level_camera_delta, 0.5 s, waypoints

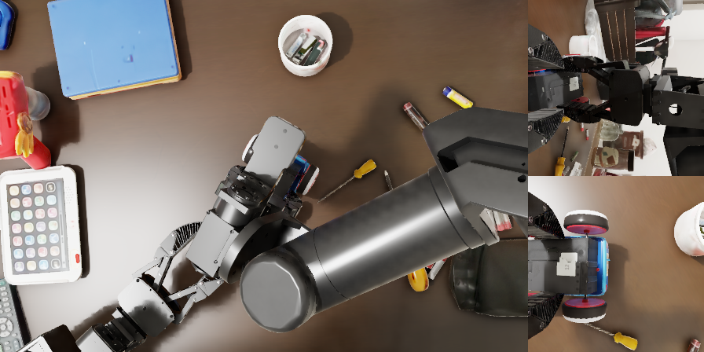R -55 788 -5, 12 98 18, 87 -2 -49, 59. L -130 746 -82, 71 7 70, 71 -2 -71, 47. Camera 857, -8 100 2, 100 8 0

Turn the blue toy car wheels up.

R493458502473525534459 L476501523502522500536
